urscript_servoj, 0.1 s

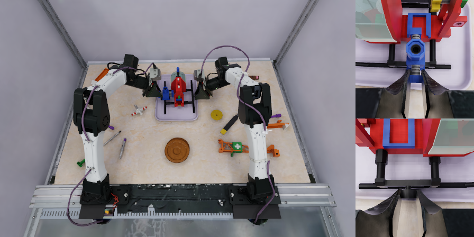R joints 10 142 117 -51 -59 -75, 482 -92 38, -3 86 -50, 100 3 -1, 24. L joints -11 130 105 -43 55 64, 467 92 84, 6 -86 -52, -100 -6 0, 16. Camera -114 -18 855, 49 2 -87, 0 -100 -2
servoj([0.1663, 2.4838, 2.0355, -0.8864, -1.0240, -1.3034]) # right
rq_move(185) # right
servoj([-0.1867, 2.2664, 1.8373, -0.7457, 0.9674, 1.1190]) # left
rq_move(208) # left

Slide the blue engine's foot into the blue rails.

servoj([0.2024, 2.4325, 1.9501, -0.7622, -0.9994, -1.1956]) # right
rq_move(255) # right
servoj([-0.1691, 2.2914, 1.8974, -0.8550, 1.0062, 1.2105]) # left
rq_move(255) # left
